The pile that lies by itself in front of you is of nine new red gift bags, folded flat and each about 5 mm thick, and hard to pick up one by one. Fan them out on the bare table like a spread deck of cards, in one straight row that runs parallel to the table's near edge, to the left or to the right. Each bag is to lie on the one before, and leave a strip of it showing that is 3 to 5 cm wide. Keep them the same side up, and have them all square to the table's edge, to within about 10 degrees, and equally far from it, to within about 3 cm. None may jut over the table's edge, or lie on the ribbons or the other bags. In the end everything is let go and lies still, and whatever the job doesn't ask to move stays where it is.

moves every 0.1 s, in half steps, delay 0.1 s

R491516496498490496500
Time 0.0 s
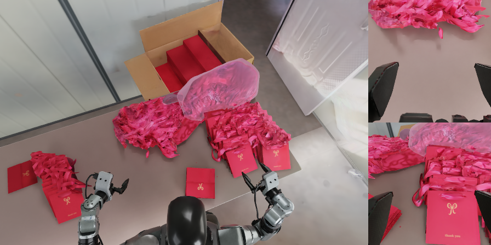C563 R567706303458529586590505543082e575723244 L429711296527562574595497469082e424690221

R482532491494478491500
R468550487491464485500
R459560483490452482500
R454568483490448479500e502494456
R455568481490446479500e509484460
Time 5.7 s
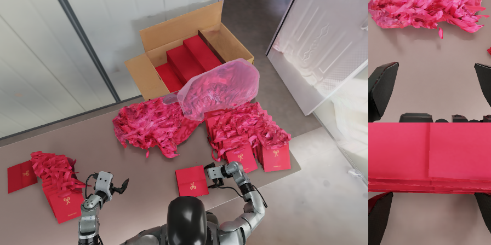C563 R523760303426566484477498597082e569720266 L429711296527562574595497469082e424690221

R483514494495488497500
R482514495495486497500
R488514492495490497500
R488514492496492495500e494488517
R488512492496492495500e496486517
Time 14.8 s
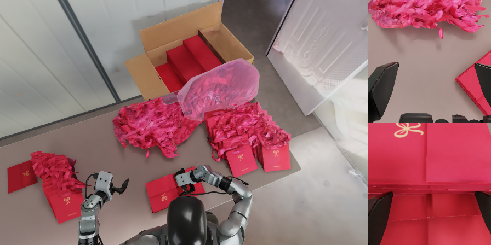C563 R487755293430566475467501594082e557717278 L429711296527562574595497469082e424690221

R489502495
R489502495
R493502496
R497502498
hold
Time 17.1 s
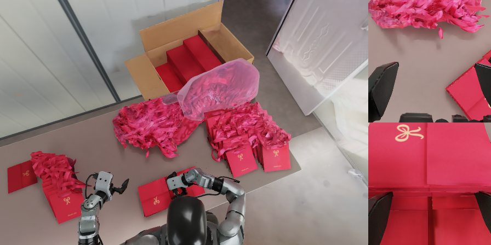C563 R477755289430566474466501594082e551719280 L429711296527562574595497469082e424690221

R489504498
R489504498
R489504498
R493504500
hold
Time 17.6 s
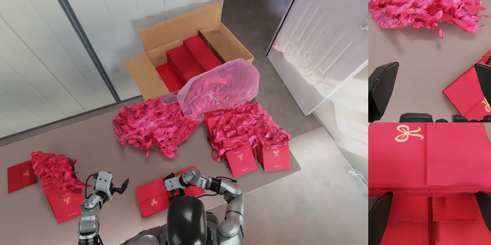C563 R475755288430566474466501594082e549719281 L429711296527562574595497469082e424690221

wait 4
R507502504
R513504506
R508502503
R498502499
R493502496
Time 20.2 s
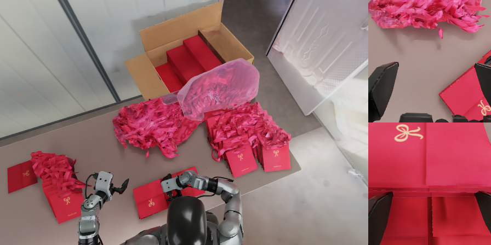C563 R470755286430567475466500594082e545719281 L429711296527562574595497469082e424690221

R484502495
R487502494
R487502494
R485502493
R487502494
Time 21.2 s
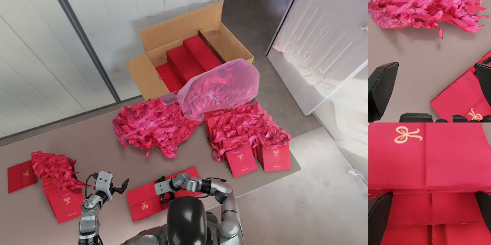C563 R464756284430567475467501594082e539720281 L429711296527562574595497469082e424690221

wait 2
R495500497
R491500496
R498496499
R508490503
R508488503
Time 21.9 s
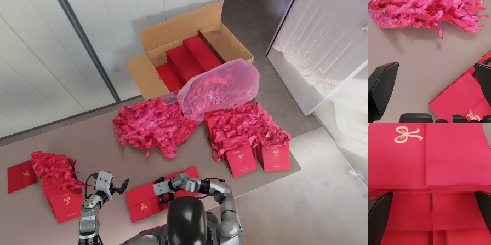C563 R464756284430567475467501594082e538720281 L429711296527562574595497469082e424690221

R500488500
R485492493
R473496487
R467498488
R472502492
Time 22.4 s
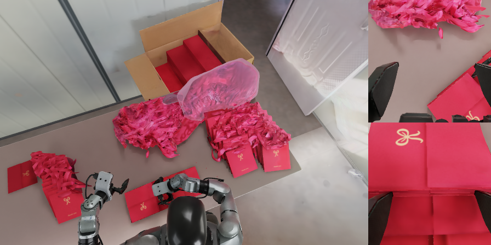C563 R461755283430567475467501594082e536720281 L429711296527562574595497469082e424690221

R484502495
R486504496
R484502495
R484502495
R488502497
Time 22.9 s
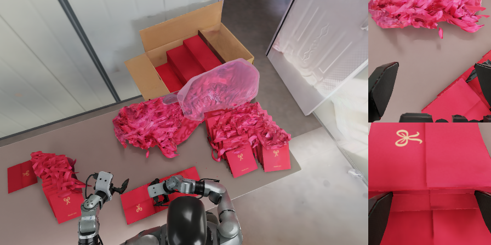C563 R457755281430567475467501594082e532720281 L429711296527562574595497469082e424690221

R488502497
R486502496
R486502496
R492502497
hold
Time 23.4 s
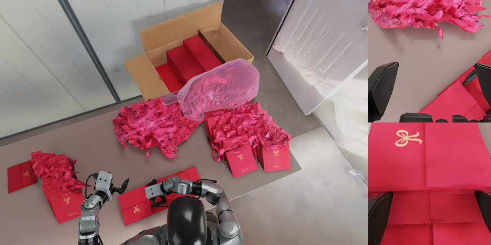C563 R454756280430567475467501594082e529720280 L429711296527562574595497469082e424690221

hold
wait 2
R492500497
R487502494
R495496497
R508490503
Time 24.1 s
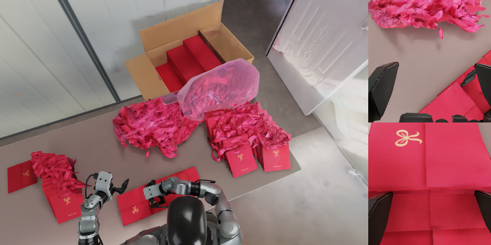C563 R453756280430567475467501594082e528720280 L429711296527562574595497469082e424690221

R507488500
R501488498
R485492493
R473494487
R468500487
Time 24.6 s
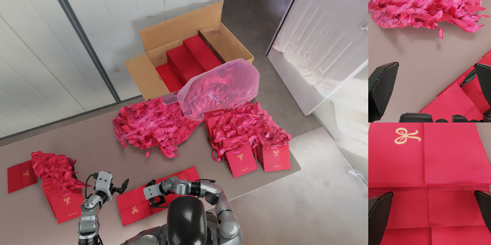C563 R452755279431568475466500594082e527720280 L429711296527562574595497469082e424690221

R472502492
R482502495
R485502498
R484502495
R484502495
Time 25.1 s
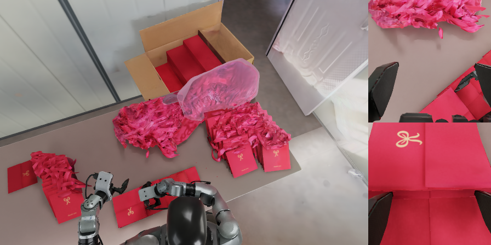C563 R447756278430567475467501594082e523720279 L429711296527562574595497469082e424690221

R487502494
R487500494
R487500494
R487502494
R491500496
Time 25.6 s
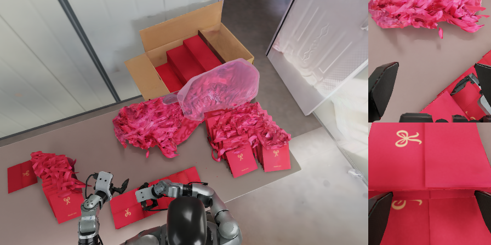C563 R444756277430567475467501594082e520719278 L429711296527562574595497469082e424690221

R495500497
hold
hold
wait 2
R507496500 L488516485495510504500
R512492503 L476530468489520510500
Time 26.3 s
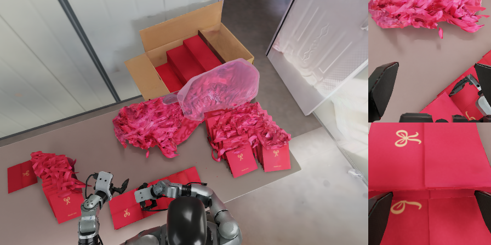C563 R444756277430567475467501594082e520719278 L430711296529562573594496466082e424690221

R519490503 L455552448484532518500
R524492503 L447566435479540522500
R526492505 L438574427477544525500
R523490501 L439576425474548526500
R522490502 L436578421474548526500
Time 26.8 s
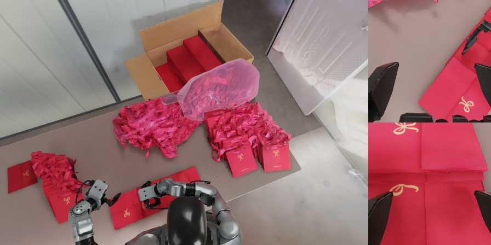C563 R449755279430568477467499594082e524719280 L419724283537575555582502442082e425690218

R525492506 L438578420472548525500
R524494503 L442580420473548523500
R524494503 L445582419473548523500
R514494500 L458588428479546518500e487508535
R507494497 L472592437481542514500e487512539
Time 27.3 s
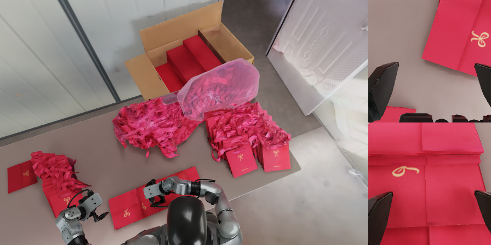C563 R454755281431568477467499594082e528720281 L406741267536589527556502417082e423693222

R500494496 L494582458490534505500
R500494496 L504572472494526501500
R499496497 L509560475494518501500
R499496497 L509550475493514500500
L506530483493510500500
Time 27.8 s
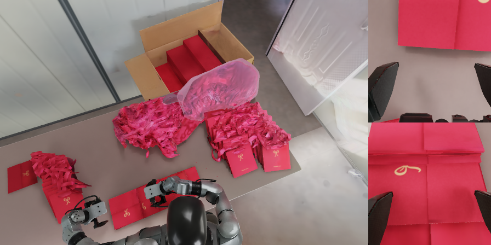C563 R454754281430567476467500594082e529720281 L406755263538591518538502408082e421697228

L501516487494504501500e498500511
L500506488
hold
L502500504
L502500504
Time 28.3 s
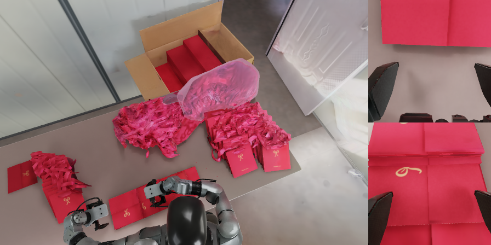C563 R454754280430567475467500594082e529720281 L406757261537592515537501407082e421698228

hold
hold
hold
L503502495
L508504491
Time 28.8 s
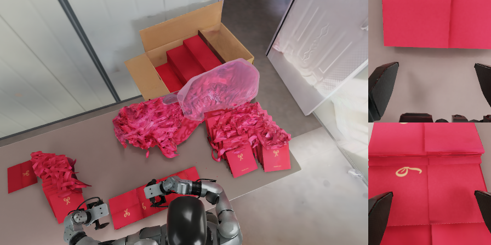C563 R454754280430567475467500594082e529720281 L406757261537592515537500407082e421697228

L512504496
L513506499
L512506496
L508506495
L503506499
